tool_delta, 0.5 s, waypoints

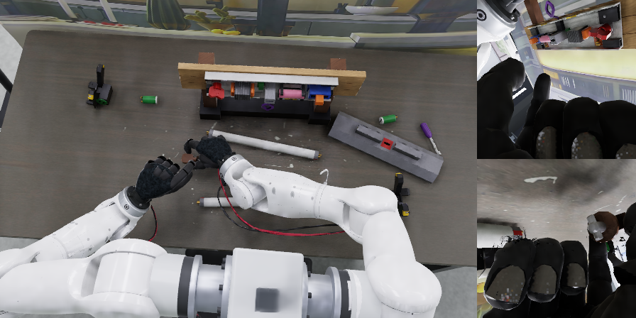R -126 1209 440, -80 58 -15, 18 -1 -98, 25, tips 4 -137 203, 5 -168 194, 2 -128 109, 15 -127 98, 24 -125 89. L -106 1045 352, 87 41 25, 21 -79 57, 17, tips -9 147 188, -4 165 183, -18 123 105, -6 123 92, 0 126 80. Camera 1253, 1 94 34, 100 -1 0

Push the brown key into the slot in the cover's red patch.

R479525453491482509475 L487493527496502512502t500500500i500500500r500500500
